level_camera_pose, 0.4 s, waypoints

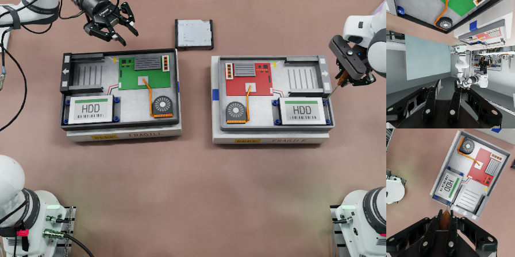R 442 801 460, -4 100 -2, -45 0 90, 24. L -185 714 551, 71 4 -71, 71 0 71, 40. Camera 1042, 0 94 35, 100 0 0
R611700365496600498455500590024 L454679388571504429571500571040

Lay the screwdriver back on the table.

R613705363500600496432503573000 L454679388571504430570500571039
